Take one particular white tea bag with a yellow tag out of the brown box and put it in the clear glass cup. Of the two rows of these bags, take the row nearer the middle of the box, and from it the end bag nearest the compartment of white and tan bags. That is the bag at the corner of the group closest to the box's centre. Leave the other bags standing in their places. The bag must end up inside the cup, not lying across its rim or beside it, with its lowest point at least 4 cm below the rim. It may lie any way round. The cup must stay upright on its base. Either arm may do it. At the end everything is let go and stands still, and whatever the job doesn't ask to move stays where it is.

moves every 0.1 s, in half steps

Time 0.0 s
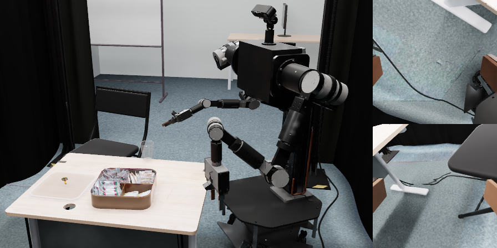C521 R464717810413536465477533592075e607698869 L532717585504600500467501594075e593694601 E500547

L490500503501494503500e495500507 B500500499
L466496511503482508500e481498523
L437490519505464515500e465494542
L412486528509450521500e451490561
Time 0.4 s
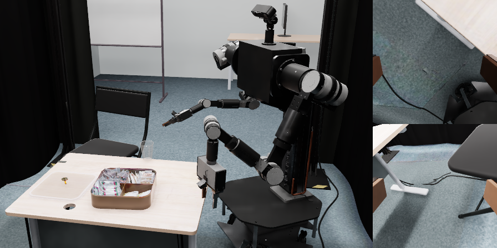C521 R464717810413536465477533592075e607698869 L521716588494600503447494585075e587693608 E500547

L396482537515442523500e441482576
L389476543517436522500e435474586
L388474551521434519500e435466593
L392472557524436516500e438460594
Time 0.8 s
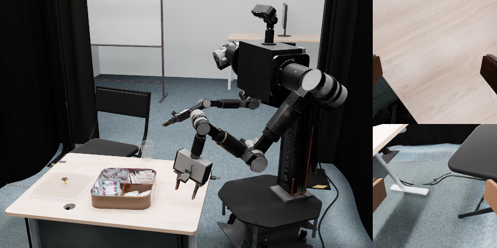C521 R464717810413536466477533592075e607698869 L497711597475596509415474546075e574687626 E500547

L402472559525440514500e446456591
L415476560522448510500e455458584
L434480556519460507500e466460573
L452482546516472504500e475468555
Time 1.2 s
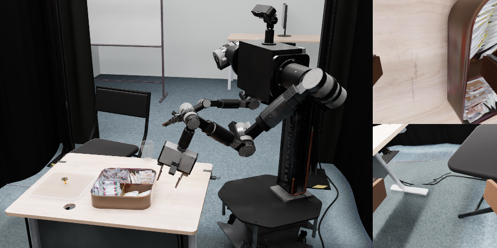C521 R464717810413536466477533592075e607698869 L480706609465593513407463507075e565679643 E500547

L472490528510484502500e487480529
L490496509504494501500e496494511
hold
hold
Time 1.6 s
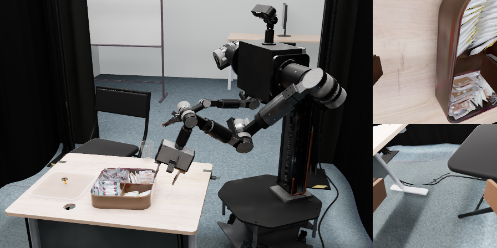C521 R464717810413536466477533592075e607698869 L478705611463592514407463502075e563677646 E500547

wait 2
B503496500
B506493500
B510489500
B512487500
B514486500
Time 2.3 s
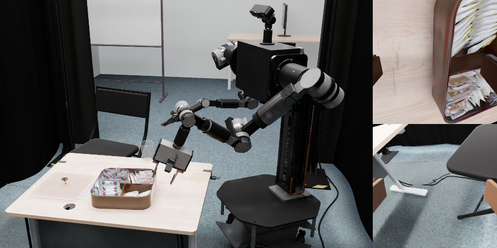C521 R462717811413536466477533592075e605698870 L476705612463592514407463502075e561677647 E500547

B514485500
B514485500
B514485500
B514485500
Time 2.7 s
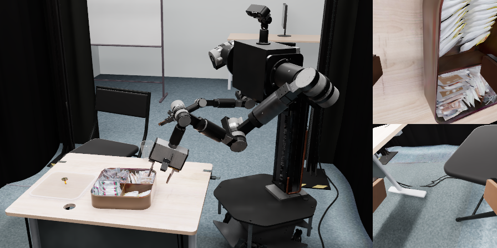C521 R458717813413536466477533592075e601698872 L471705614463592514407463502075e557677649 E500547

B514485500
B514485500
B514485500
B514485500
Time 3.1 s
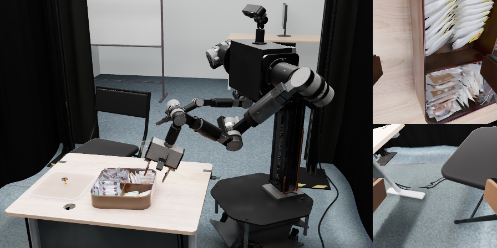C521 R453717816413536466477533592075e596698874 L466705617463592514407463502075e552677652 E500547

B514485500
B513485500
B513485500
B513485500
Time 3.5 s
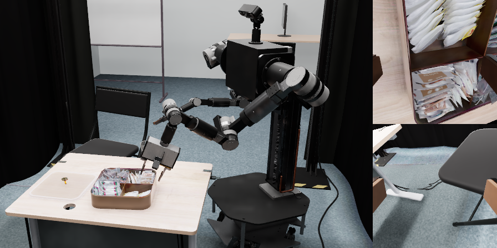C521 R448717818413536466477533592075e591698876 L462705619463592514407463502075e548677654 E500547

B514485500
B514485500
B514485500
B514485500
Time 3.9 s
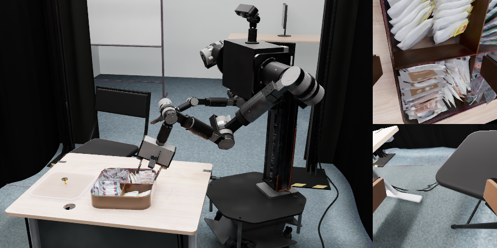C521 R444717820413536466477533592075e587698879 L458705621463592514407463502075e543677656 E500547

B514485500
B514485500
B514485500
B510489500
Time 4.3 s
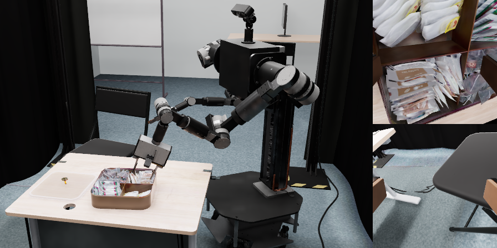C521 R440717822413536466477533592075e583698881 L453705623463592514407463502075e539677658 E500547

B507492500
B504496500
hold
hold
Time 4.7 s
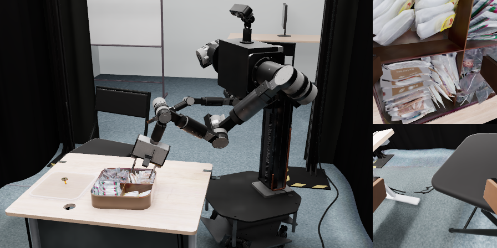C521 R438717823413536466477533592075e581698881 L452705624463592514407463502075e538677659 E500547

hold
L495510502500500500460
L493518502500502500460
L495518502500502500473e515522467
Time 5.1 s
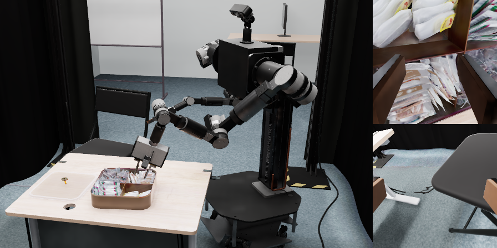C521 R438717823413536466477533592075e581698881 L451707624463592514407462502039e538677658 E500547

L495518502500500500485e518528458
L497520497498500499494
L496516499
L496512500e512516464
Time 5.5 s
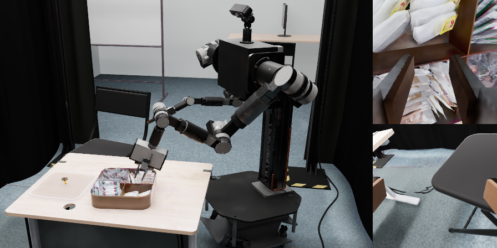C521 R438717823413536466477533592075e581698881 L449710625463592514407462503026e541681652 E500547

L497512501e516520453
L499514497
L497512501
L497510501e510510461
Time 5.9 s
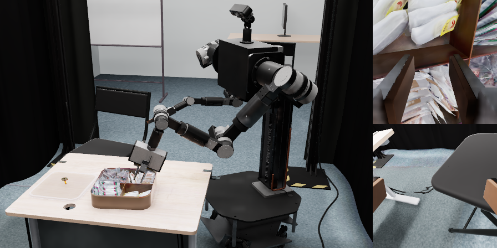C521 R438717823413536466477533592075e581698881 L448713625463592514407462503026e543684646 E500547

L497508501e515512450
L500510496498502499500
L499508497
L500506500
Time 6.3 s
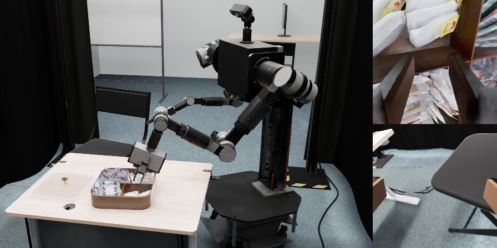C521 R438717823413536466477533592075e581698881 L448714625463592514407462504026e545685640 E500547

L499506502e510506463
L499506502e511506455
L501508496
L498506499
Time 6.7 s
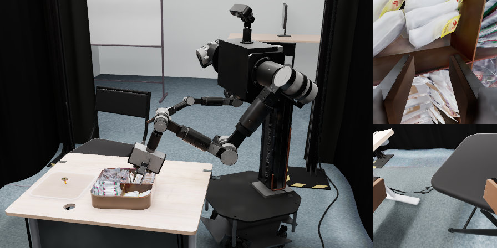C521 R438717823413536466477533592075e581698881 L447715625463592514407462504026e546686635 E500547

L498506499
L500504500e507500471
L499504502e506500466
L499506497
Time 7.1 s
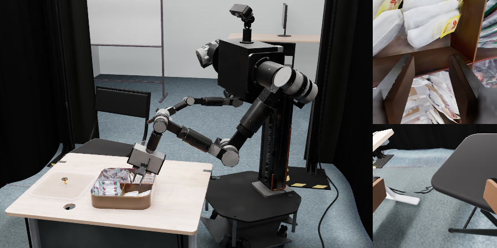C521 R438717823413536466477533592075e581698881 L447716625463592514408462504026e547686631 E500547

L498506499
L500506500
L500506500e503500480
L500504500e505498476
